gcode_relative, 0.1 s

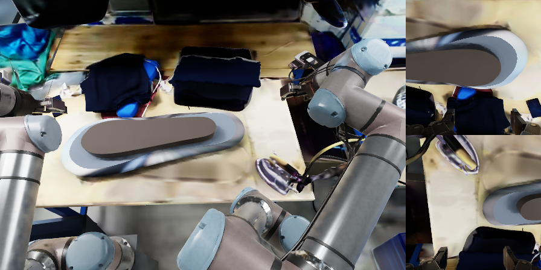R 398 -347 377, 42 14 -90, -2 99 15, 75. L 382 409 395, 45 -12 -89, 0 99 -13, 76. Camera -103 -20 1004, 52 -3 -86, -7 -100 -1

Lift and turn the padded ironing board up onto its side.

T1 G91 G1 X11.2 Y6.2 Z-21.2 A4.0 B1.7 C0.5 S75.6
T2 G91 G1 X4.4 Y21.3 Z-20.0 A-4.3 B1.5 C-0.5 S75.6
